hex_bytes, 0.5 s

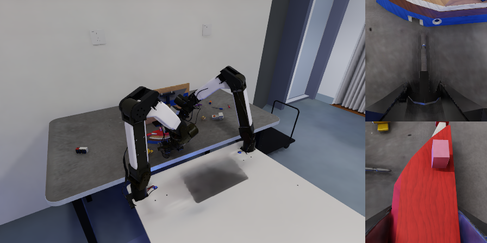R -71 618 975, -61 71 -35, -50 0 86, 54. L -71 641 841, -37 74 56, 87 8 48, 30. Camera 666, 0 49 87, 100 0 0

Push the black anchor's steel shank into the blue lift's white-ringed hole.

8028027FC800800800D967938898567BA832798FFF
